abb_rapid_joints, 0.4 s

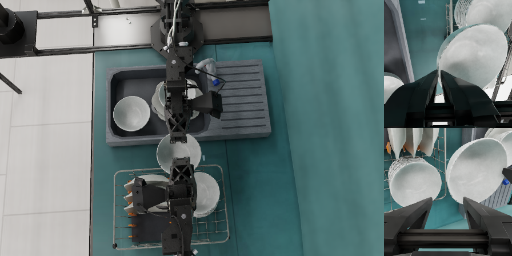R joints 2 -21 15 -2 72 -88, 1 -136 289, 2 40 -92, -1 92 40, 42. L joints -1 7 -10 0 76 -89, -8 10 258, -1 -31 -95, -2 -95 31, 2. Camera 14 -285 1275, 2 29 -96, 100 -6 0
T_ROB_R: MoveAbsJ [1.6,-21.4,15.0,-1.7,72.4,-88.4], vmax, fine, tool0;
T_ROB_R: g_MoveTo 41.8;
T_ROB_L: MoveAbsJ [-1.1,6.8,-10.5,-0.4,75.5,-89.5], vmax, fine, tool0;
T_ROB_L: g_MoveTo 1.6;

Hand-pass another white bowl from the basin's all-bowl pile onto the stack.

T_ROB_R: MoveAbsJ [2.0,-21.7,14.6,-1.7,72.3,-88.0], vmax, fine, tool0;
T_ROB_R: g_MoveTo 42.1;
T_ROB_L: MoveAbsJ [-0.5,6.7,-11.8,0.1,75.4,-89.6], vmax, fine, tool0;
T_ROB_L: g_MoveTo 0.0;
